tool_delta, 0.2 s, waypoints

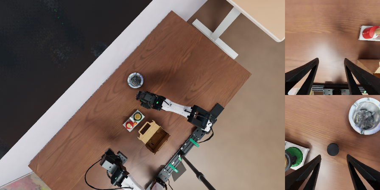R 2 1283 141, -39 90 18, 41 0 91, 63. L -169 1163 -235, -18 97 16, 67 1 74, 60. Camera 1345, -1 99 13, 100 1 0

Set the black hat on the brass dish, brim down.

R494500530501498501492 L500500500500500500499
